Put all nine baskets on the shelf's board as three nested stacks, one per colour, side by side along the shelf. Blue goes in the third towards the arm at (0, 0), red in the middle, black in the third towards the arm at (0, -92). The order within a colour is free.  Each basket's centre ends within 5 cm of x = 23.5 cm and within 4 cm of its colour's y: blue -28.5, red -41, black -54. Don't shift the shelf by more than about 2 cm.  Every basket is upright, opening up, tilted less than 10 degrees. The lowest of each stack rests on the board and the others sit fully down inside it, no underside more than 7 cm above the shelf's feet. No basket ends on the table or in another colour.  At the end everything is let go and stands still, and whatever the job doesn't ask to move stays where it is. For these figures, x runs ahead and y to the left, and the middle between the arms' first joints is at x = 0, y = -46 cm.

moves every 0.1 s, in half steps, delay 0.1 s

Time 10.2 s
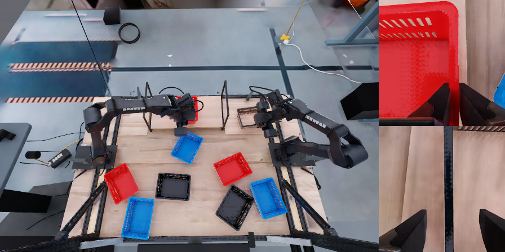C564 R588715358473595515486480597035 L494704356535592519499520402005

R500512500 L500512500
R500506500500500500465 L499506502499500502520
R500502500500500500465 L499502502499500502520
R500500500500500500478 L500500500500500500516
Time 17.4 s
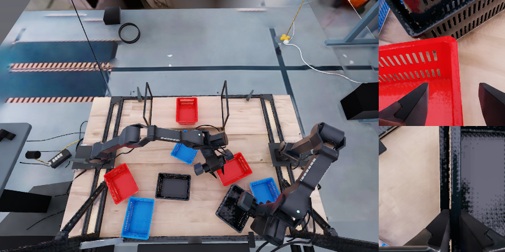C564 R559709248468595493420478556005 L533714288542563435410521462034

R500520500 L498516499
R500508500500500500520 L498508499499500502467
R500504500500500500520 L500504500499500502467
R500502500499500502516 L500500500500500500480
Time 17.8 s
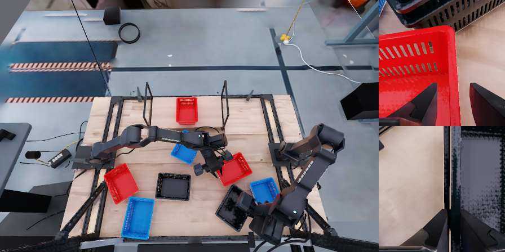C564 R559712248468595493420478556014 L533717288542563435410520462013

hold
hold
hold
hold
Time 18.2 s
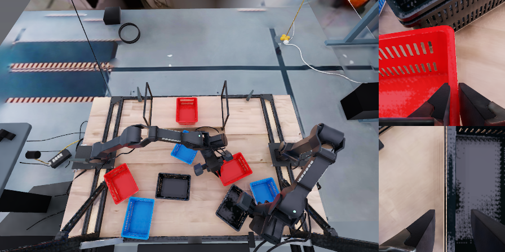C564 R559712249468594492421478556023 L533717288542563435410520462005

R500478500 L500466510
R499456502 L498434519
R500438500 L499398514
R500432500 L499386504
R502458501 L498430499
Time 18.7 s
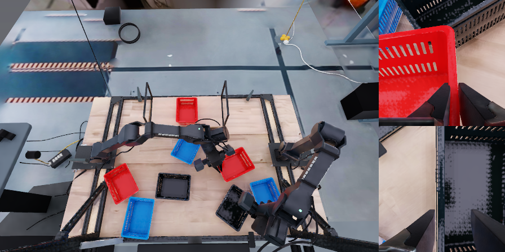C564 R559703248468594492421477556023 L533703291542564435410520461005

R500486500 L500474497
R500502500
hold
hold
